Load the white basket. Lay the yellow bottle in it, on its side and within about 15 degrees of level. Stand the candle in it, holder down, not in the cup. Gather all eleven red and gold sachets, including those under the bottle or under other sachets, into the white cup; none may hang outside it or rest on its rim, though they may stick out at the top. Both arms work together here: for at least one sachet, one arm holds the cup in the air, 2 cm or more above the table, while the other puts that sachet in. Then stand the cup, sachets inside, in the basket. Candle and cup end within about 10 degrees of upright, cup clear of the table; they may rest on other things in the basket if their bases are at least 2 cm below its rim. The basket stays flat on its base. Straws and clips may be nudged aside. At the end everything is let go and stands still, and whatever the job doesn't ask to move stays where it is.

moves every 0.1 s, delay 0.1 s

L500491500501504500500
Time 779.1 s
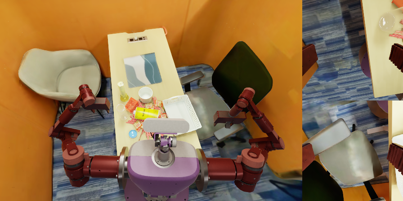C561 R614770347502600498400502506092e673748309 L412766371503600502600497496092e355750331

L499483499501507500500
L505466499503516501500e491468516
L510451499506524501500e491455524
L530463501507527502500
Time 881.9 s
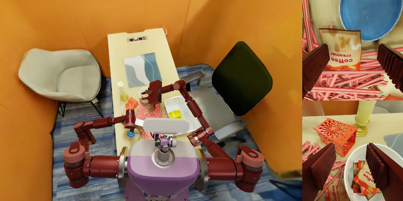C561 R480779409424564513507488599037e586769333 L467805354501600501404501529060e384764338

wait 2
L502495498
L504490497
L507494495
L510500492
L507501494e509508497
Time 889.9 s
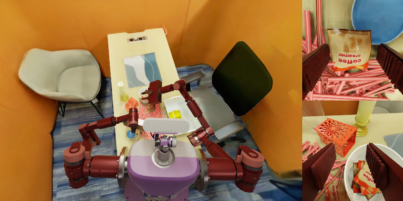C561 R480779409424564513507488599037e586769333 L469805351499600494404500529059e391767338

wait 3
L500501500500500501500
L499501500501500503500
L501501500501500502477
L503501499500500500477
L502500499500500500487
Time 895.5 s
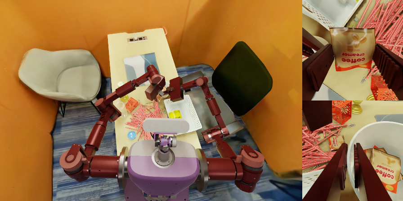C561 R522777412424564508500488599006e612770333 L514769405520598493448504415049e429727365

R519497503 L536487547497476496490
R509498501 L534488544497477496490e541459499
L533489541497479496490e548455493
Re495501500 L520498526498484497490
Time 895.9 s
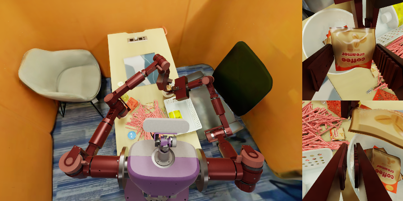C561 R527777413424564508500489599006e615770333 L529765424527596496482501402049e444715364

Re494502499 L510509509498490498490
R498499500 L503507504499495499490
R500500500 L500501502
hold
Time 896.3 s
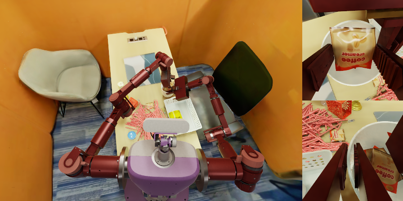C561 R527776413424564508500489599006e614770333 L532766426529596497490500400049e450711362

hold
hold
hold
hold
hold
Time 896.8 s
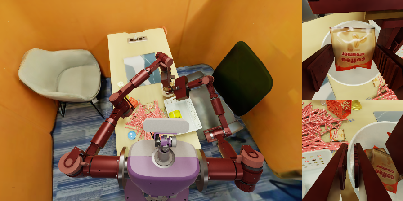C561 R527776413424564508501489599006e614770333 L532766426529596498490500400049e450712362

L500511500
L499522501
L498526501
L498525501
L499514500500500500514
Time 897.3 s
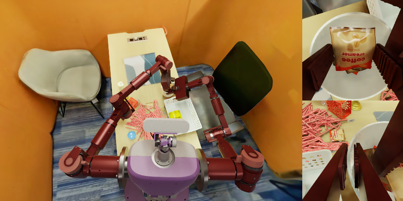C561 R527776413424564508500489599006e614770333 L532774427530596498490501400049e450715362

L500503499500500500507e497495502
L500492500e497488503
L499484501
L497468499499497503500
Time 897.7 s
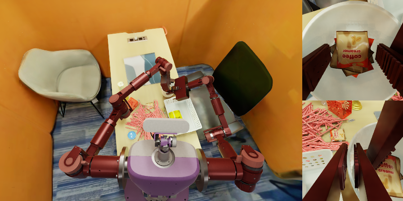C561 R527776413424564507500489599006e614770333 L532776426529596497490500400056e448715363

L494455497499495506500
L476478485499494506460
L458507473499493507460
L447521472499493507474e433522511
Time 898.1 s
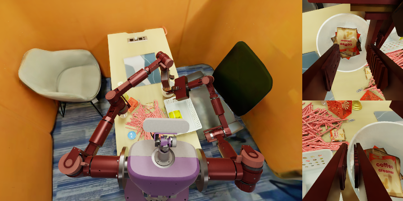C561 R527776413424564507500489599006e614770333 L525763422522598499499499400026e442710365

L450521471499494506487e439519505
L450524472499494507500
L452527472500493507500
L466540480500493507500
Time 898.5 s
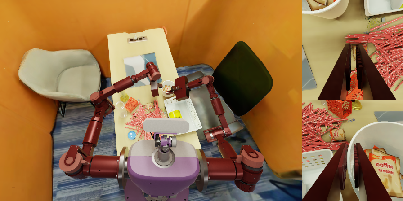C561 R527776413424564507500489599006e614770333 L503773410512599500510499401005e419720368

L478552488499493507500
L490553493499493507500
L497550498500494506500
L500535499500498503500
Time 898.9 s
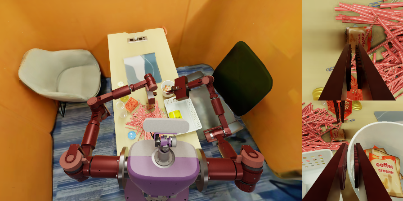C561 R527776413424564507500489599006e614770333 L494796406500600501522501402005e413730365

L501522499
L500510500
L500502499
L500500500
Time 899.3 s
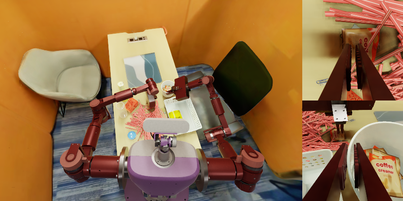C561 R527776413424564507500489599006e614770333 L494802405500600500522500402004e414734364

hold
L497503500
L495505500
L495505500
L495506500
L497504500
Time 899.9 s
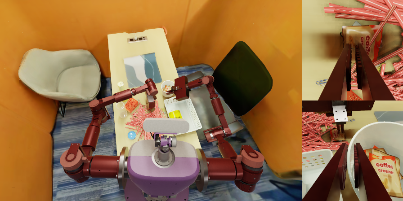C561 R527776413424564507500489599006e614770333 L493804406500600500522500402004e413735364

hold
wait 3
L500501500
L500502500
L500502500
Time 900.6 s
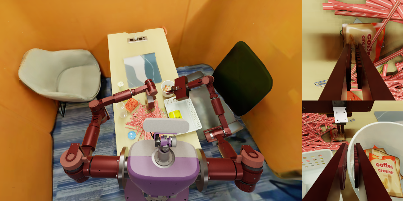C561 R527776413424564507500489599006e614770333 L493804406500600500522500402004e413735363

L500502500
L500502500
hold
L500502500
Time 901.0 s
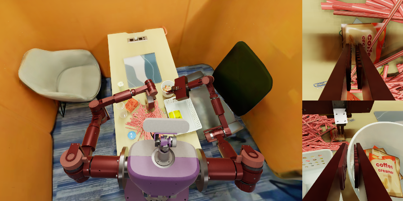C561 R527776413424564507500489599006e614770333 L493805406500600500522500402004e413735363

L500502500
L500502500
L500502500
L500502500
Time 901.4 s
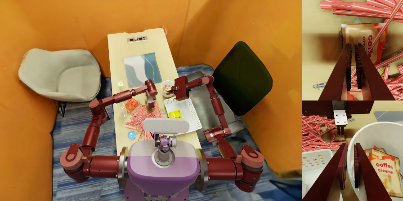C561 R527776413424564507500489599006e614770333 L493806406500600500522500402004e413736363

L500502500
hold
L500502500
L500502500
L500500500
hold
L500500500
L500499500
L500498499
hold
L498500504
L497500507
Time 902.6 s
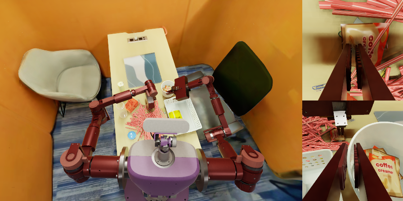C561 R527776413424564507500489599006e614770333 L493806406500600500521500402004e413736363

L496500511
L495500513
L495500514
L496500515
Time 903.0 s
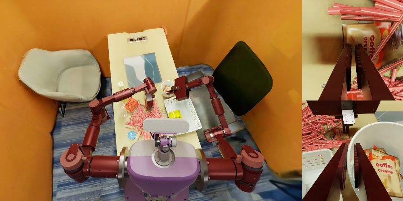C561 R527776413424564507500489599006e614770333 L490807411500600500522500402004e413735364

L496499515
L495499515
L495500513
L496500512
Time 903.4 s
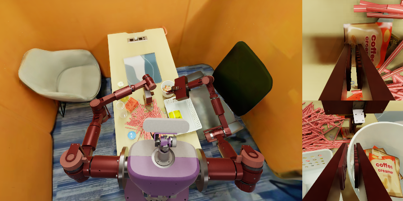C561 R527776413424564507500489599006e614770333 L488807418500600500522500402004e415733364

L498499507
hold
hold
hold
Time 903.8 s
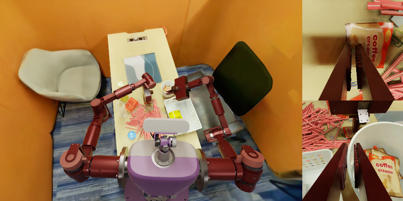C561 R527776413424564507500489599006e614770333 L487807419500600500522500403004e416733364

L502497497500500500540
L504494494500499500540
L504495491500498500540
L505497490501499500532
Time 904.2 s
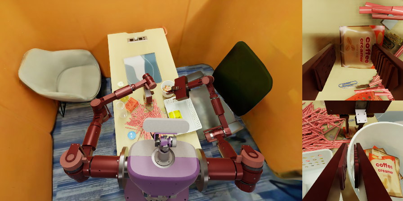C561 R527776413424564507500489599006e614770333 L489806417500600500523500403053e416733364

L503498495501500500514
L500500499
hold
hold
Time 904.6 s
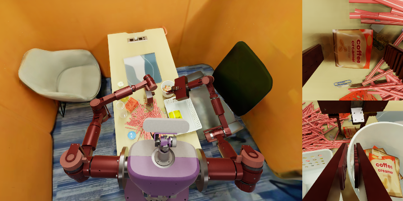C561 R527776413424564507500489599006e614770333 L490805415500600501523501403076e415733364

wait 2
L499501500500500500484
L499501500500500500484
L499501500500500500495
L499502500
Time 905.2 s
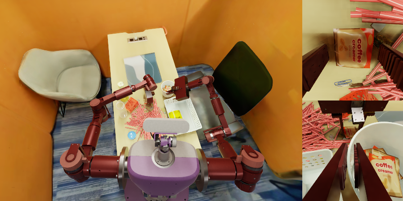C561 R527776413424564507500489599006e614770333 L490805416500600501523501403062e415733364

L499502501
L499501500
L499502500
L499503500
L500503500
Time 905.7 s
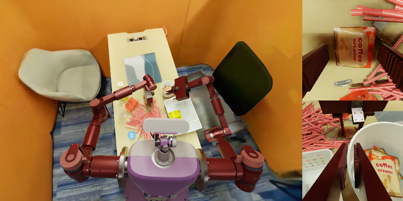C561 R527776413424564507500489599006e614770333 L489805416499600501523501403061e415733364

L500502500
L500502500
L500503500
L500503500
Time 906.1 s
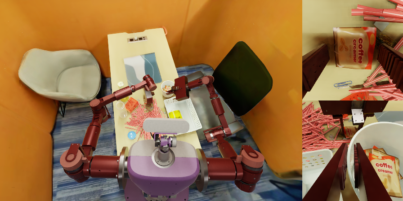C561 R527776413424564507500489599006e614770333 L489806416500600501523501403061e415733364

L500502500
L500502500
L500503500
L500503500
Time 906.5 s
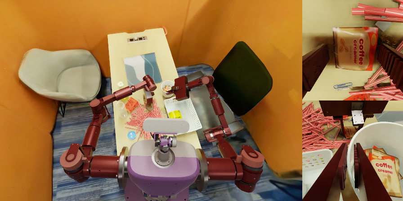C561 R527776413424564507500489599006e614770333 L489807416500600501524501403061e415734364

L500502500
L500502500
L500503500
L500503500
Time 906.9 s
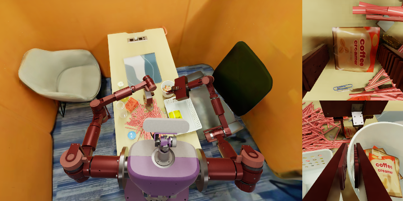C561 R527776413424564507500489599006e614770333 L489808416500600501524501403061e415734364

L500500500
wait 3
L500501500
L500502500
L500502500499500500478
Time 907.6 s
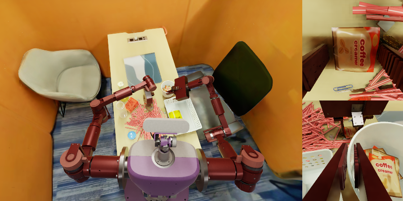C561 R527776413424564507500489599006e614770333 L489808416500600501523501403061e415734364

L500501500499500500478
L500500500500500500487
L500500500500500500487
L500501500500500500487
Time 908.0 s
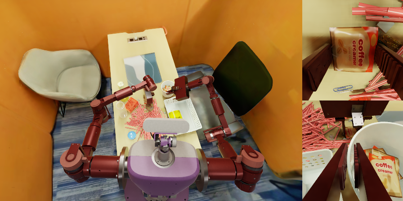C561 R527776413424564507500489599006e614770333 L489808416500600500523500403053e415733364

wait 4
L499494502
L498487504
L497471508
L496458510
L498447507501504496490
L500442503500507493490
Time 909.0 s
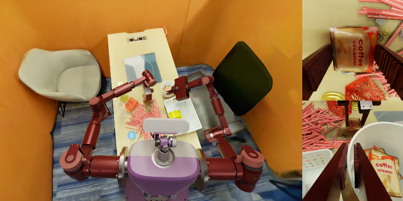C561 R527776413424564507500489599006e614770333 L489792418502600500520499402052e415727366

L510444505500508492490
L522448506501509492490
L540464509501508492490
L553479513501508492490
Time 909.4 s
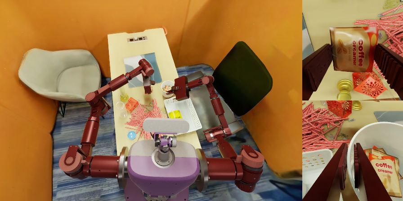C561 R527776413424564507500489599006e614770333 L495773421512599499510498400052e416718368

L558486512501508493490
L559488512501507493490
L556489511501507493490
L552491510501507494490
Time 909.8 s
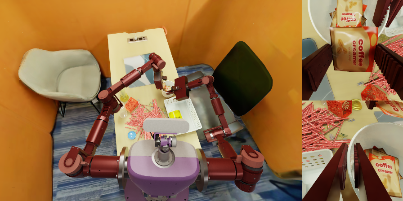C561 R527776413424564507500489599006e614770333 L519767426523597498498498400052e436711367

L533501506501505496490
L515510501501503497490
L504508501
L501503500
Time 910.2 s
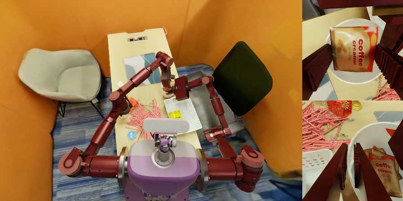C561 R527776413424564507500489599006e614770333 L532767427529596497490500400052e450708363

hold
hold
L499511501
L498521500
L498525499
